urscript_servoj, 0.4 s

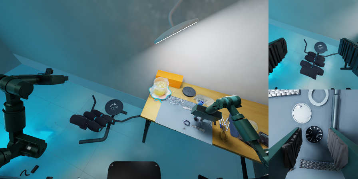R joints -93 63 99 -98 21 87 34, 454 -474 31, 21 -9 -97, -40 -92 0, 38. L joints 57 79 -85 -117 0 103 -17, 551 449 340, 74 -2 -67, -3 -100 0, 80. Torso joints 60. Base. Camera 59 1 830, 64 0 -77, 0 -100 0
servoj([-1.6223, 1.0931, 1.7303, -1.7130, 0.3752, 1.5253, 0.5984]) # right
rq_move(134) # right
servoj([0.9957, 1.3819, -1.4906, -2.0374, 0.0062, 1.7941, -0.2952]) # left
rq_move(0) # left
set_torso([0.060])
set_base([0.000, 0.000, 0.0000])

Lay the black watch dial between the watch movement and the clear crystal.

servoj([-1.6223, 1.0951, 1.7292, -1.7066, 0.3737, 1.5161, 0.5984]) # right
set_base([0.000, 0.000, -0.0001])
